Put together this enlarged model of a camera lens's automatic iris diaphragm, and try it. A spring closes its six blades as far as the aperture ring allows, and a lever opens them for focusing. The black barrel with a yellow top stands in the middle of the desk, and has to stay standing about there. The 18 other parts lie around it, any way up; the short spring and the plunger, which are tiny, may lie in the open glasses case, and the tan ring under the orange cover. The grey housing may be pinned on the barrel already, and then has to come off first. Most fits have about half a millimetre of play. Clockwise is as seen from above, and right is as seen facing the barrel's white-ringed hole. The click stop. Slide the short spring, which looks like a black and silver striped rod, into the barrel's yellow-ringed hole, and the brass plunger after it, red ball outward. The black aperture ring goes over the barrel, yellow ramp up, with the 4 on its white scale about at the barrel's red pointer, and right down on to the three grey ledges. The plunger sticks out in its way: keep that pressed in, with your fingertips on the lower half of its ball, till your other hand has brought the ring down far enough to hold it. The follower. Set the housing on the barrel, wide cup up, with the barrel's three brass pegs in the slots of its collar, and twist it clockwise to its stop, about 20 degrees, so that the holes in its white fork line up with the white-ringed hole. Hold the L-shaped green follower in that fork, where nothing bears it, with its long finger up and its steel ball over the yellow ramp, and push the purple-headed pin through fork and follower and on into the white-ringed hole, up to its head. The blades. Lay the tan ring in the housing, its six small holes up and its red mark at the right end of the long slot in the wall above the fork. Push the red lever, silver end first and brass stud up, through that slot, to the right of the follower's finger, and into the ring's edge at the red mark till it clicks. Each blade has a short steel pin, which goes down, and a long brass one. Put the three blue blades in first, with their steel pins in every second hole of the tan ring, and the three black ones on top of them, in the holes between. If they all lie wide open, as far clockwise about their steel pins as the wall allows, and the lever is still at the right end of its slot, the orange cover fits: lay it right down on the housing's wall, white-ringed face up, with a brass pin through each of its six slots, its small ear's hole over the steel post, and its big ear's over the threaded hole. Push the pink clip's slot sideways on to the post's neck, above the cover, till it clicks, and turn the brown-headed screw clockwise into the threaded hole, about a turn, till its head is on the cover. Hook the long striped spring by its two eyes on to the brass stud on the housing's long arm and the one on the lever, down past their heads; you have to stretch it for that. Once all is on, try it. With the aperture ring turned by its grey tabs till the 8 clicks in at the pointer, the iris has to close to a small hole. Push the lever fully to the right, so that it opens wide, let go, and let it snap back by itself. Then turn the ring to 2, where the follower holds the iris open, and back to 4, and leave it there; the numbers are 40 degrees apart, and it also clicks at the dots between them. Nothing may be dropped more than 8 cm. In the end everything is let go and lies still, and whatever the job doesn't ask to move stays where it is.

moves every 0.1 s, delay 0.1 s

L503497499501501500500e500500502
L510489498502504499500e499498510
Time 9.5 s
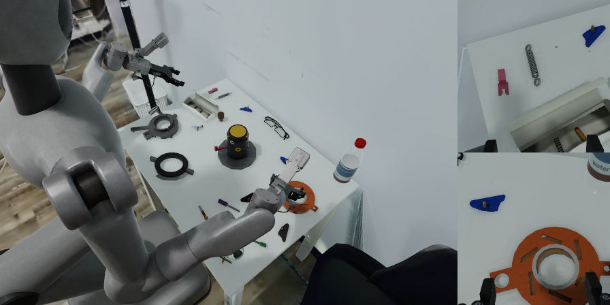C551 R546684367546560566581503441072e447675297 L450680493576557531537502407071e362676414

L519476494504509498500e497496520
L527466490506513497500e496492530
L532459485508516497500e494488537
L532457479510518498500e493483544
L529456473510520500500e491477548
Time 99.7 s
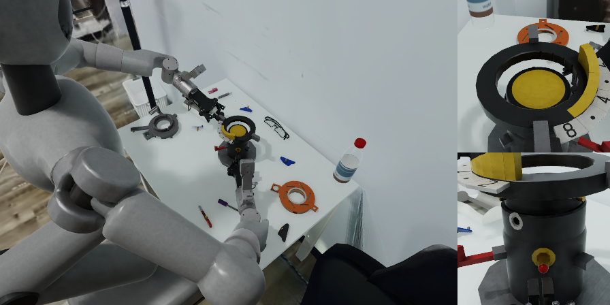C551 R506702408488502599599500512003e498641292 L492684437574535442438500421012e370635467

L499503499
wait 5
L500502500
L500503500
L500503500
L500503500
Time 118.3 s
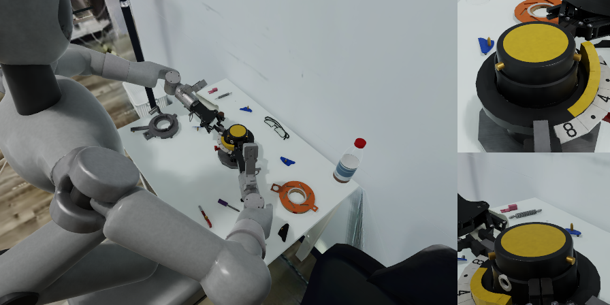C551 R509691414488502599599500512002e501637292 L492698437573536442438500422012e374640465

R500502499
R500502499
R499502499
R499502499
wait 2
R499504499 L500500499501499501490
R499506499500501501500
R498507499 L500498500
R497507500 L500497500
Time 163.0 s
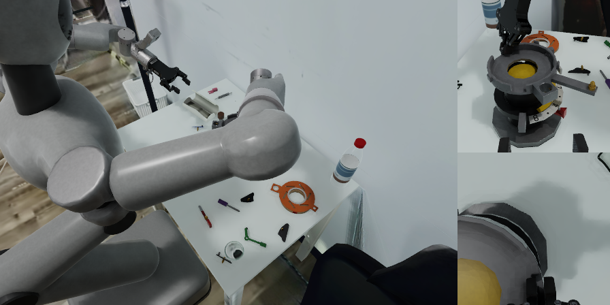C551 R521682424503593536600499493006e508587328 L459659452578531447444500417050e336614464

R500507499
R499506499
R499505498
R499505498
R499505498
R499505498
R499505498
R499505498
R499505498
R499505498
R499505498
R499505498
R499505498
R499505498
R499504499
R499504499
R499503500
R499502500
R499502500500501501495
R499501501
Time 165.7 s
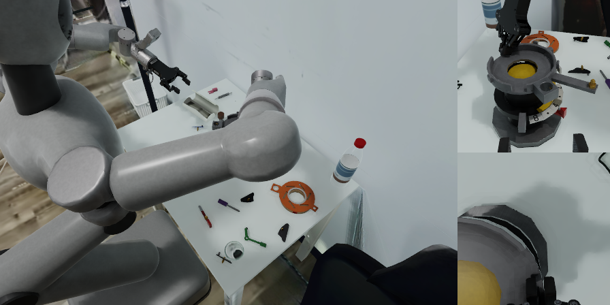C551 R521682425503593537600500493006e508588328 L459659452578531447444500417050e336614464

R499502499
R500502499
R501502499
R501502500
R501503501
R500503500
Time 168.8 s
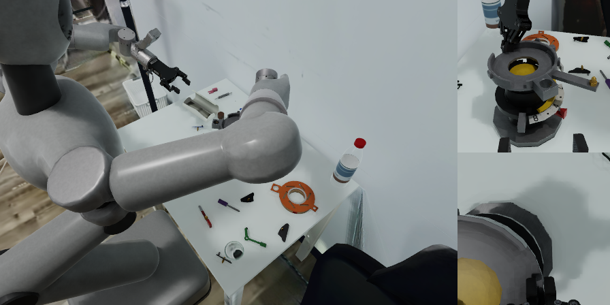C551 R521681424498593536599505491006e508588327 L459659452578531447444500417050e336614464

R501494503
R501494503
R501494503
R501494503
R501494503
R501494503
R502496502
R502498501
R502499501
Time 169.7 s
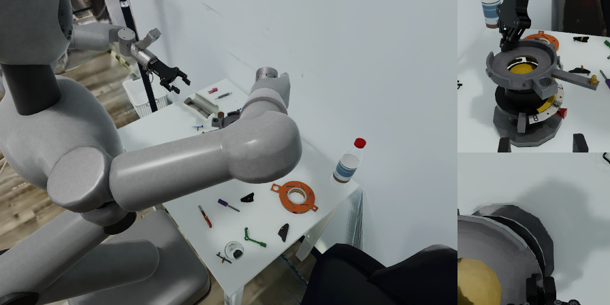C551 R521680424498593537599506491006e508587327 L459659452578531447444500417050e336614464

R502499501
R502498501
R502498501
R502499501
R502499501
R502499501
R502499501
R502499501
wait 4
R500498500500500496495
R500497499499501492495
R498497499499501495495
R498499499
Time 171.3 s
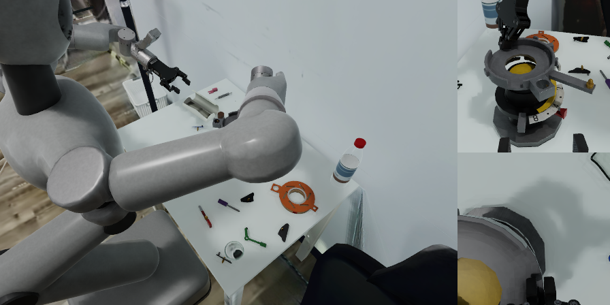C551 R522679424505593536599499490006e508586327 L459659452578531447444500417050e336614464

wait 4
R500501500
R500502500
R500503499
R500504499
R500506499500499501495
R500506499
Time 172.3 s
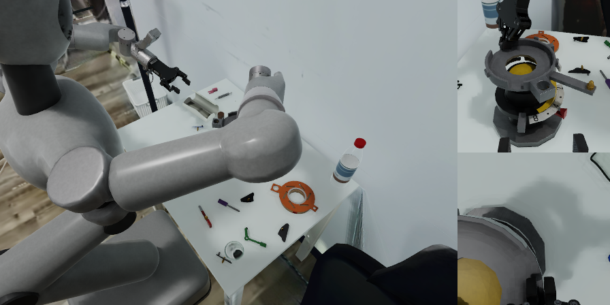C551 R521679424505593537600498490006e508586327 L459659452578531447444500417050e336614464

R500506498
R500506498
R500506497
R500505497
R500505497
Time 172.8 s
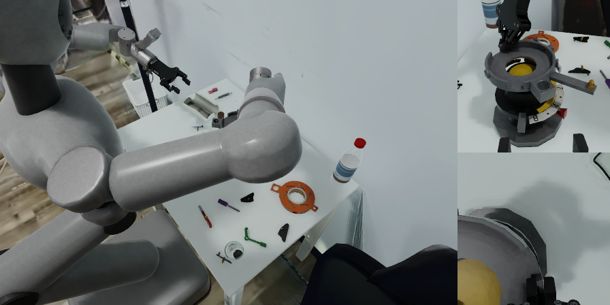C551 R521680425504593537600499491006e508587327 L459659452578531447444500417050e336614464

R500505497
R500505497
R500504497
R500504497
R500504497
R500504497
R500504497
R500504497
R500504497
R500504497
R500502498500501500495
R500499498500503501495
R500496499500503501495
R500494500500502501495
R500494502
R501495503
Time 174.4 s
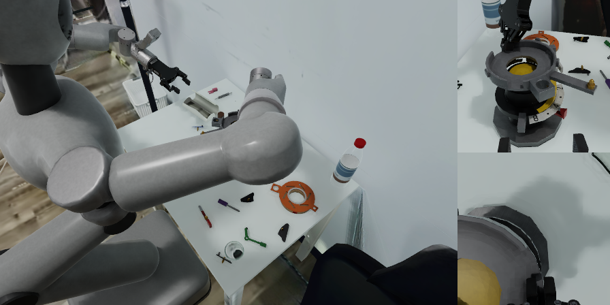C551 R521680424504593537599500487006e508587326 L459659452578531447444500417050e336614464

R501496502
R501496502
R501496502
R501496502
R501496502
R501497502
R501498501
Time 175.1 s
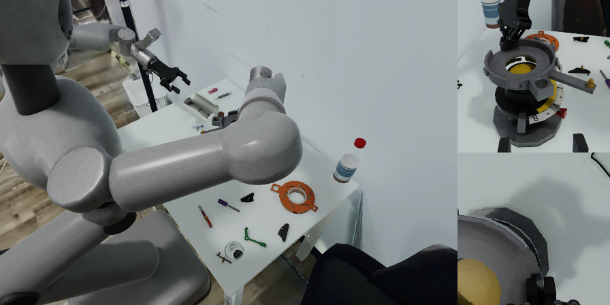C551 R521679424505593537599500487006e508587326 L459659452578531447444500417050e336614464

hold
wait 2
R499499500500496498495
R499500499500491497495
R498501499500494498495
hold
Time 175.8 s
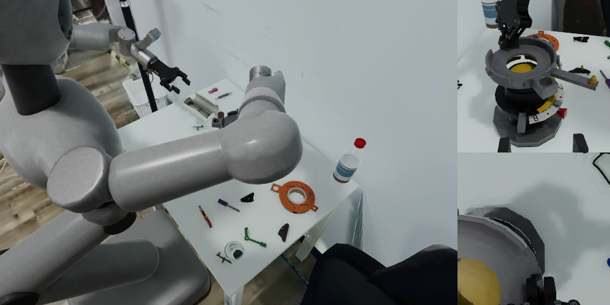C551 R521678424504593538600498494006e508586326 L459659452578531447444500417050e336614464

hold
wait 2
R500502499
R500503499
R500504499
R500504498
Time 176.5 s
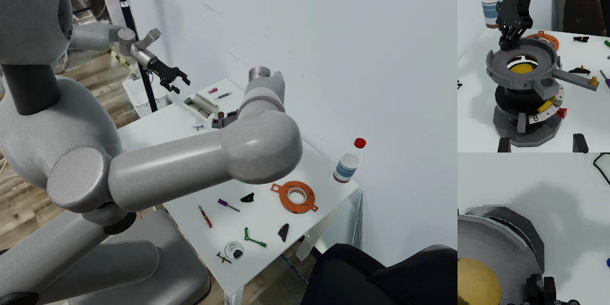C551 R521679424505592538600497494006e508586326 L459659452578531447444500417050e336614464

R500505498
R500505499
R499505499499500501495
R500505499
R499504499
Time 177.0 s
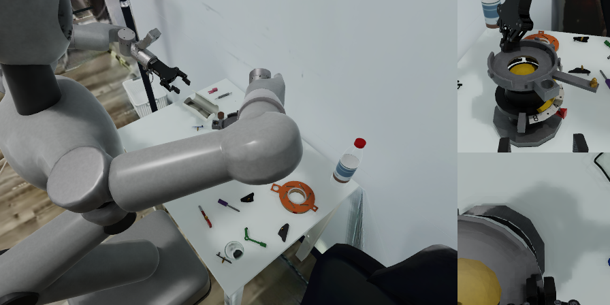C551 R521680424504593538600498494006e508587326 L459659452578531447444500417050e336614464

R499503499
R499503499
R499503499
R499502499
R500502500
R500502500
R499502499
R499502499
R500502499
R500502499
R500502500
R500502500
R499501500
R499500500
R499500501
R499499501
hold
R499500500
R499500499
hold
R500501499
R501501499
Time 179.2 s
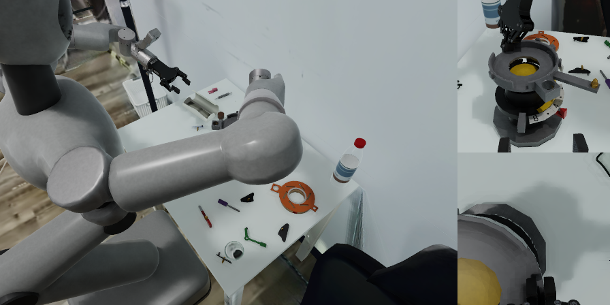C551 R521680424504593537600498494006e508587326 L459659452578531447444500417050e336614464

R502501500
R502502500
R501502501
R500503501
R500503500
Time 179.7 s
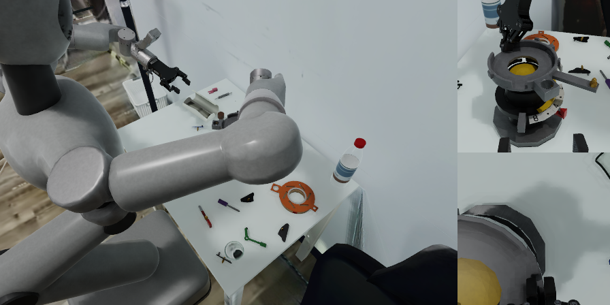C551 R521680424504593537600498494006e508587326 L459659452578531447444500417050e336614464

R499502499
hold
hold
hold
hold
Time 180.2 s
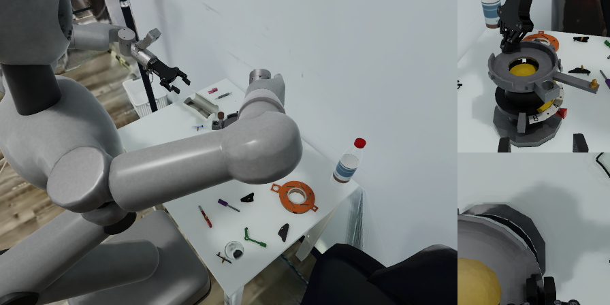C551 R521680424504593537600498494006e508587327 L459659452578531447444500417050e336614464

R500503500
R500505500
R500506499500500501495
R500505500
R500505500
R500505500
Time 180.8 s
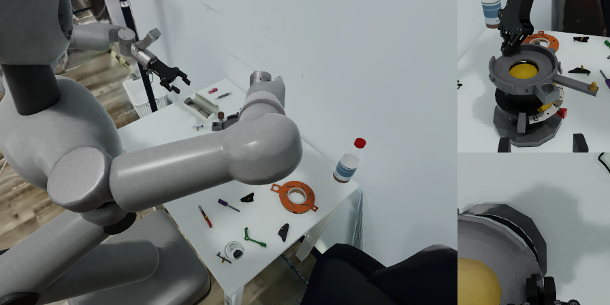C551 R521682424503593538600499494006e509588327 L459659452578531447444500417050e336614464

R500504500
R500502500
hold
hold
R500501500500500501514
R500501500500500501505
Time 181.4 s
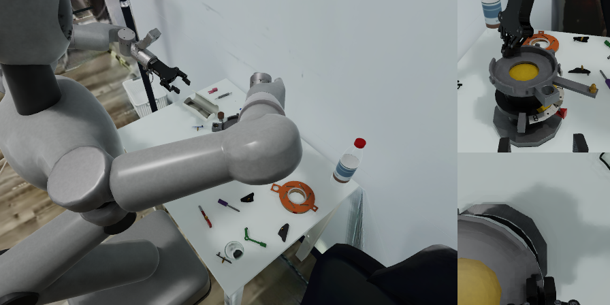C551 R521683424503593538600499494007e509588327 L459659452578531447444500417050e336614464

hold
hold
hold
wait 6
R500500500500500500495
R500500500500500500495
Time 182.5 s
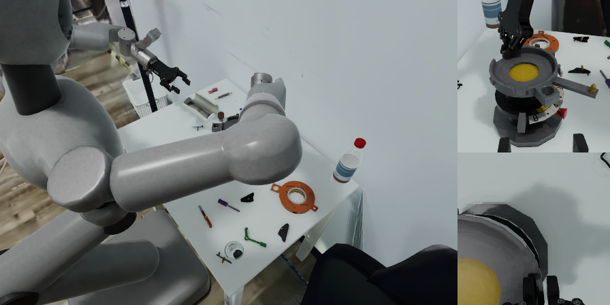C551 R521683424502593537600500494009e509589327 L459659452578531447444500417050e336614464

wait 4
R500500500500500500505
hold
hold
hold
R500500496500507500500
R499500492500514500500
R499500494500509500500
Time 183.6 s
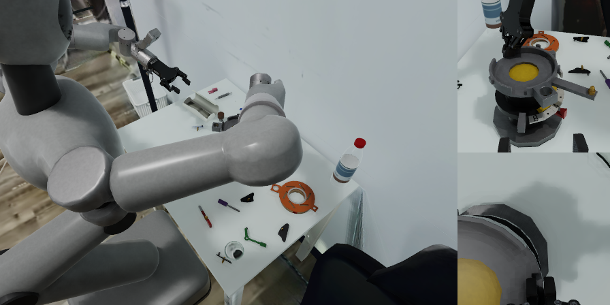C551 R521684423505593537599500487006e509589326 L459659452578531447444500417050e336614464

R499499495500507500500
R499499494500511500500
R499500494500510500500
R498500494500509500500
R498499494500511500500
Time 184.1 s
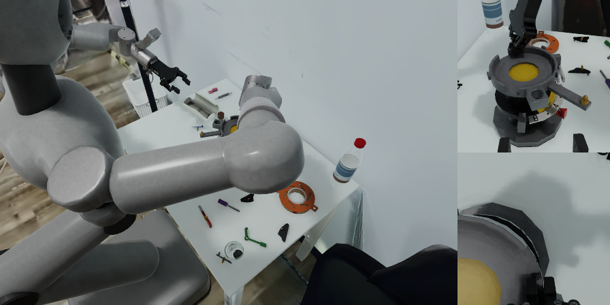C551 R521684420512593535595500469006e509589324 L459659452578531447444500417050e336614464

R498499494500511500500
R499499496500505500500
R499499499
R499500499
hold
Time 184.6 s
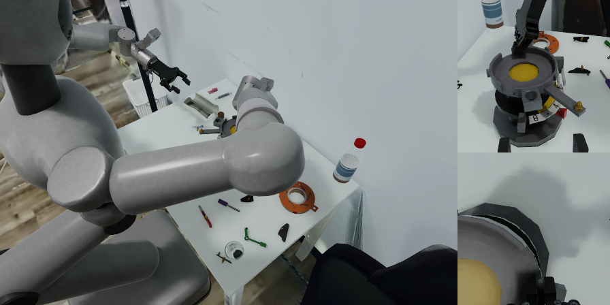C551 R520684419516593534591500459006e509589323 L459659452578531447444500417050e336614464

R500499500500499500514
R500499500500497500509
R500499500500498500505
R502499500
hold
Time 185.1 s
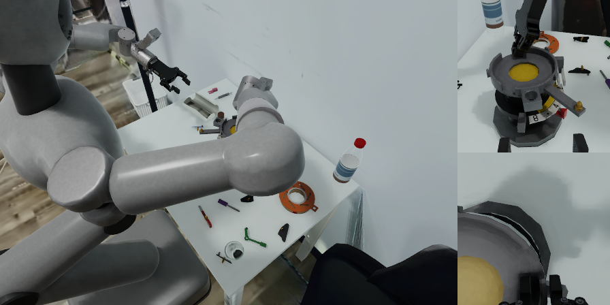C551 R520684419515593534592500462015e509589323 L459659452578531447444500417050e336614464

hold
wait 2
R499492497
R498484494
R497473492
R496467490
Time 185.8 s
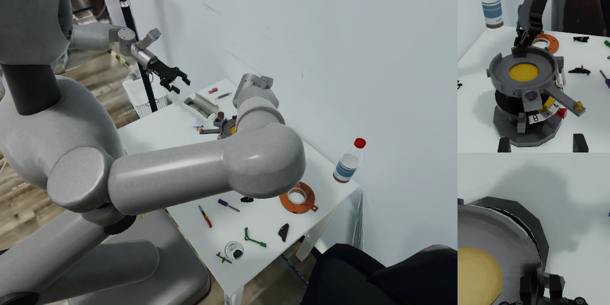C551 R519680417514593533592500461015e509587321 L459659452578531447444500417050e336614464

R499478495
R501491500e501501494
Re501504497
hold
hold
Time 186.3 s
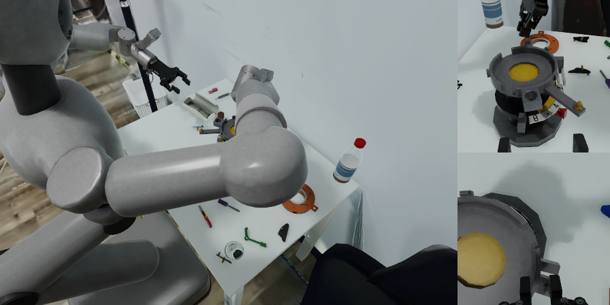C551 R519673415515593534592500461015e509585316 L459659452578531447444500417050e336614464

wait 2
R512497491504502499508
R525494483508503498508
R526494482508504498506
R522503479507503498500
R520510476507502497500
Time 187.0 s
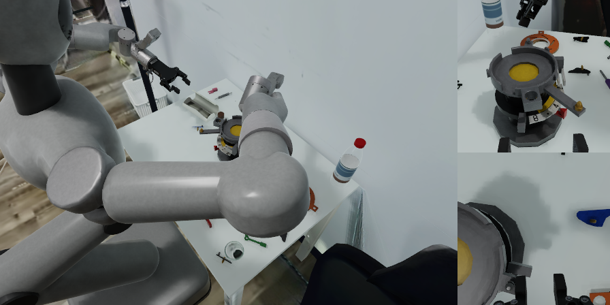C551 R527671410520588543591500459022e509587306 L459659452578531447444500417050e336614464

R520516471507503498500
R512512480504502499500
R508513477503501499500
R508514474505499497500
R510519466505500497500
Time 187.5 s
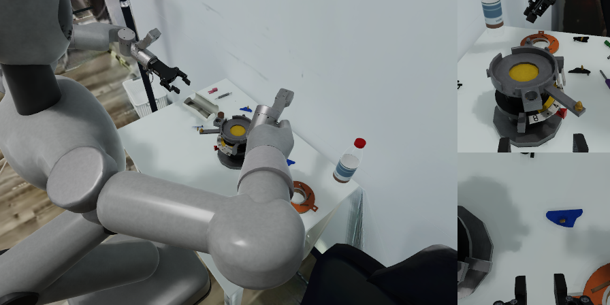C551 R535677399525582551590498457022e507593291 L459659452578531447444500417050e336614464

R506513477504501498500
R502512476503500498500
R500513471503497497500
R500517464503498497500
R500511476503500498500
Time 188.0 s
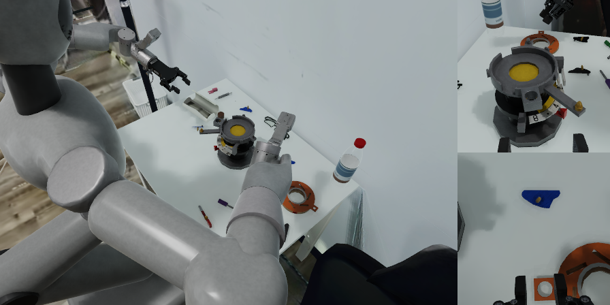C551 R538683385530576557592495460022e501598276 L459659452578531447444500417050e336614464

R495511476502499499500
R492512471502496497500
R491515464502496497500
R494510476
R492509477500498499500
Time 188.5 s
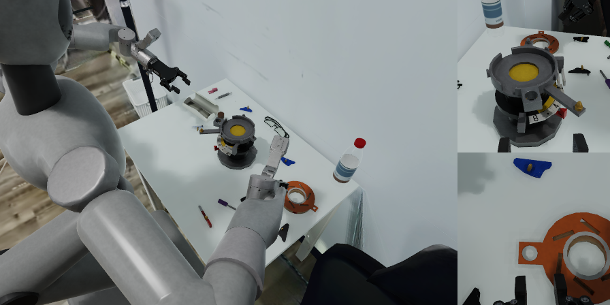C551 R536689371531572562593490465022e490603262 L459659452578531447444500417050e336614464

R487510473500494496500
R484513467501495497500
R489509477
R487509478499497500500e483497488
R482510475499493498500e479494487
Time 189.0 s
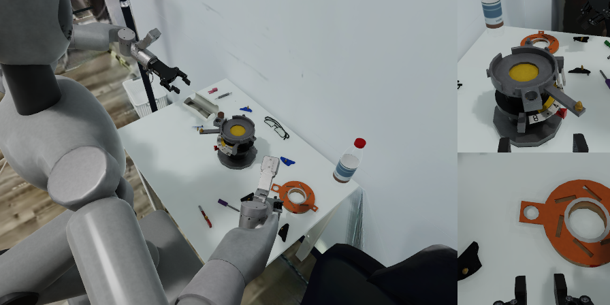C551 R531692359530570565595485472022e478607253 L459659452578531447444500417050e336614464

R475518467498493499500
R484512476498497500500
R484510480498497500500
R479511477498493499500
R477514474498493499500
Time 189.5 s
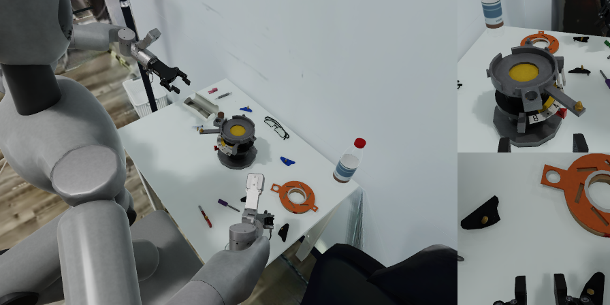C551 R522697347525571566597480484022e469605248 L459659452578531447444500417050e336614464

R484511480498496500500
R487512485499498501500e498491499
R489512489499497500500e503491502
R489515488497497500500
R492511492
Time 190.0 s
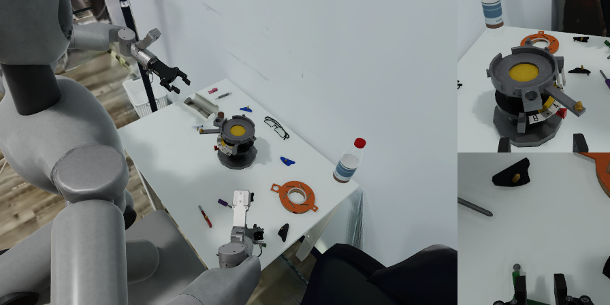C551 R514703339522572566597478492022e465602246 L459659452578531447444500417050e336614464

R493509493499498500500
R494508494
R495507495
R496506496500499501500e507495503
R496505496499498500500e508495503
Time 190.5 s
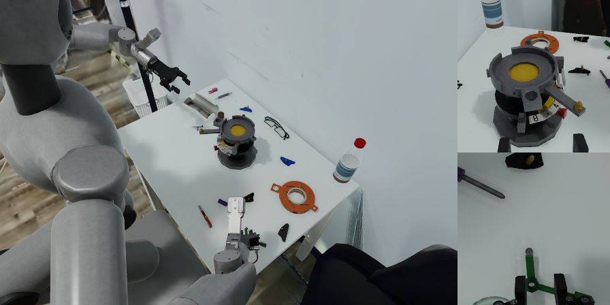C551 R512706336520572566597478494022e465601246 L459659452578531447444500417050e336614464

R495507495
R496505497
R498503499
R498502500
hold
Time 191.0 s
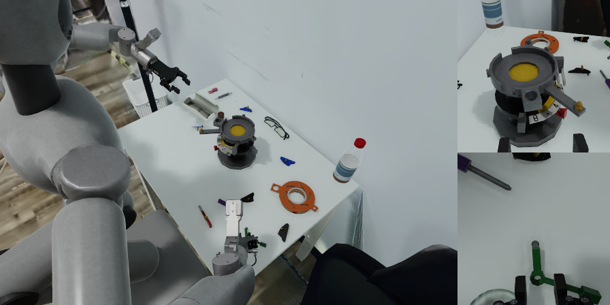C551 R510708335520573565597477496022e467600247 L459659452578531447444500417050e336614464

hold
R501508506500499501495
R502514511499499500495
R502511511
R501508510
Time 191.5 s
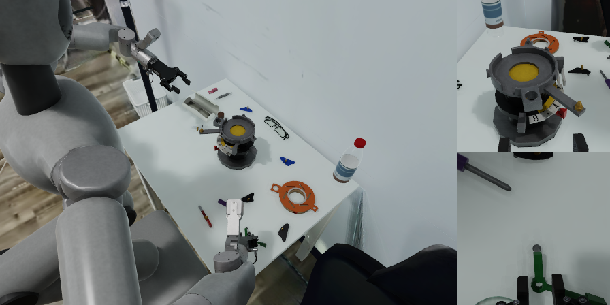C551 R511711337519574565597477497019e471601249 L459659452578531447444500417050e336614464

R502508508
R502508507
R502506506
R501504504
R501503504500500500494
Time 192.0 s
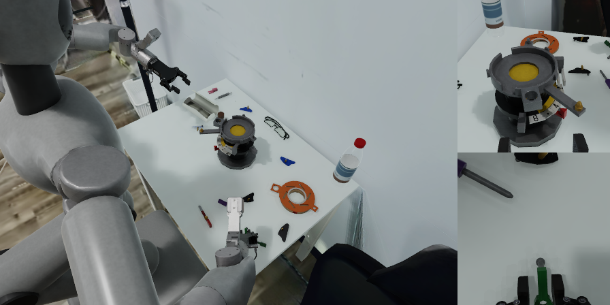C551 R511715341519574565597477497018e477603252 L459659452578531447444500417050e336614464

R502504504500500500494
R502505504
R501503503
R500502502
R501502502
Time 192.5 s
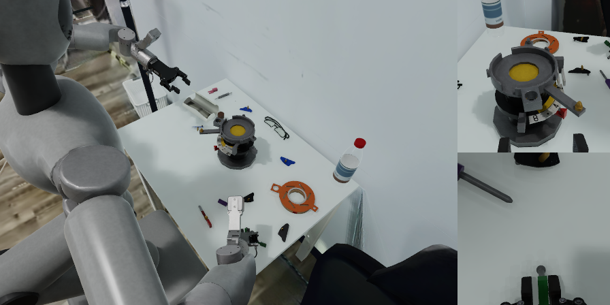C551 R512716342519574565597477497013e479604253 L459659452578531447444500417050e336614464

R501502501
hold
hold
hold
R500501500500500500487
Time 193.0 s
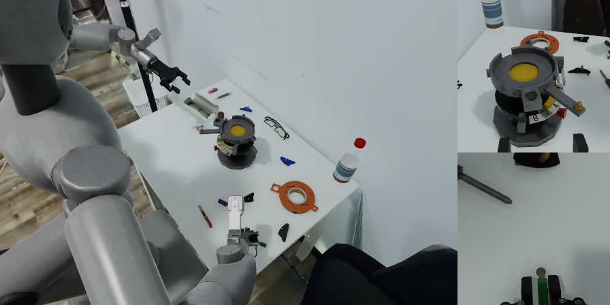C551 R512717343519574565597477497013e480604254 L459659452578531447444500417050e336614464

R500500500500500500487
R500500500500500500494
R500500500500500500494
R500500500500500500494
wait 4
R500490500 L496499506496500506477
R500480500 L492498512491499512477
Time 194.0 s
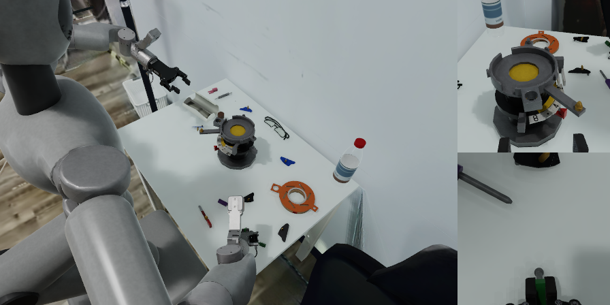C551 R512716342519574565597478497007e479604253 L458659452578532446444497417046e337614464

R499471507500496497494 L496495512490498514486
R496469513500491495494 L500495508491498514500
R493474520500487493494 L504493502491499513500
R492480522499484491494 L506493499490499514500
R489482524499483491494 L509493495490499514500
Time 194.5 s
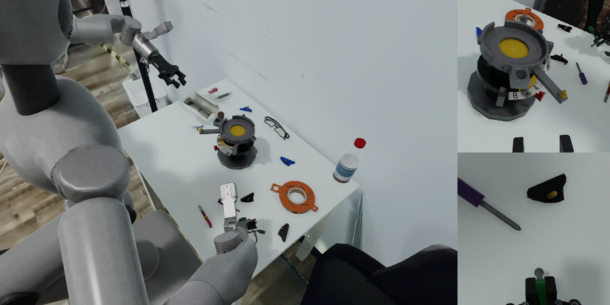C551 R509705348515574566595470512007e473603250 L457659455569542441451467419028e340615466

R489482525499483491494 L512493492491499513500
R489482525499483492494 L515494487491499513500
R489482525499483492494 L517494484490498514500
R489483525498483491494 L520494480490499514500
R488483525499483491494 L523494477491499513500
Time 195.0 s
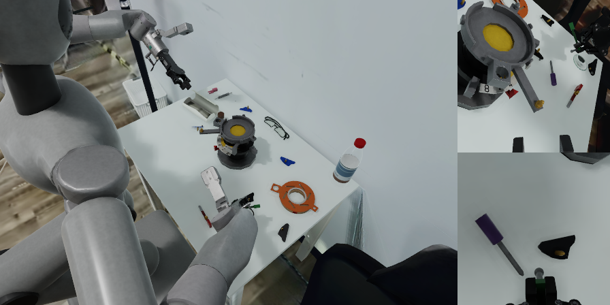C551 R503697359506575566581457541007e476603252 L463657448558548434466440427028e350618469

R489483524499484492494 L525494474491499512500
R490484522499485492494 L524495474492499512500
R493487517500489494494 L518496481494500508500
R493489515500490495494 L518495480495500507500e523495504
R493489516499488494494 L522496477494499509500e527492504
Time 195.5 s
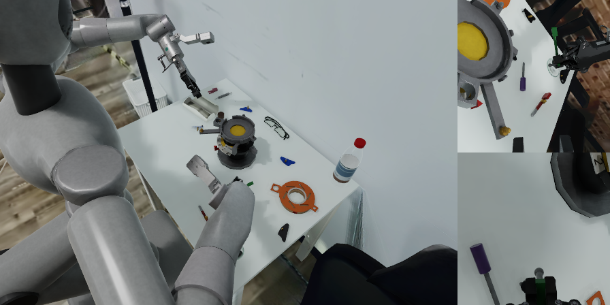C551 R499691368499576565562449560007e482605255 L474655436549549428482425437028e365622471

R492487517499488494494 L521500474495500510500
R492487517499489494494 L521501474495500509500
R492488517499488494494 L521500473495500509500
R492488517500488494494 L522500472495500509500e531482500
R496492511500493496494 L513501484497500505500e519480501
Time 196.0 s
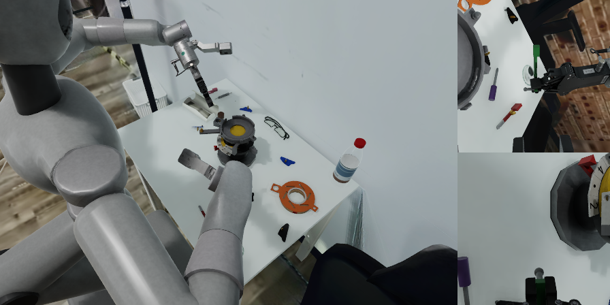C551 R495686376494578562543446572007e488605260 L485653422542548423496416446028e379620472

R494490513499491495494 L503503498
R491485519498485492494 L500502502
R488481525499482491494
R489482525499482491494 Le501488501
R490483525499483491494 Le501485502
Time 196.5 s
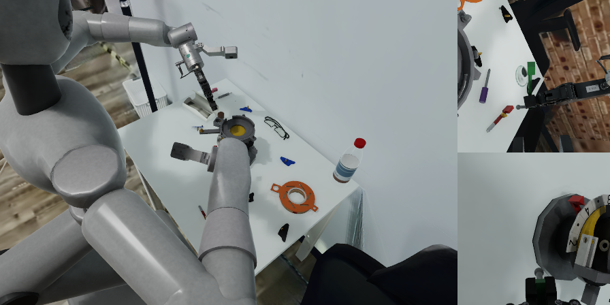C551 R490680384489581558518445581007e495605268 L488653420540547422498415448028e383615472

R490482525499483490494 L499502502
R494488515500490494494 L499501501
R495490514500491495494
R495490514499489494494
R494488515499489494494 L499502501e501488501
